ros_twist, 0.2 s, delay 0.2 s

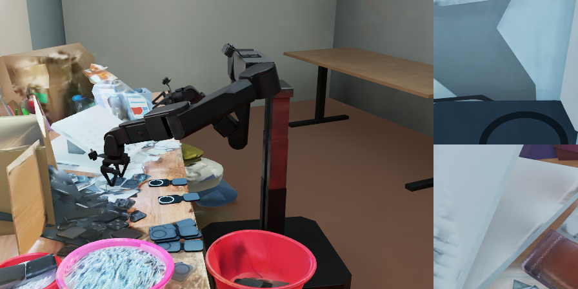R 510 -226 193, 95 0 -31, 0 -100 1, 99. L 673 197 24, 2 0 -100, -34 -94 -1, 86. Base. Camera 536 1957 793, -13 -93 -34, -99 14 0

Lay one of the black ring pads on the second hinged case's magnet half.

right_twist: {linear: {x: 0.000, y: 0.000, z: 0.000}, angular: {x: 0.00, y: 0.00, z: 0.00}}
right_gripper: {position: 0.099}
left_twist: {linear: {x: 0.000, y: 0.002, z: -0.006}, angular: {x: 0.00, y: 0.00, z: 0.02}}
left_gripper: {position: 0.077}
cmd_vel: {linear: {x: 0.000, y: 0.000}, angular: {z: 0.00}}
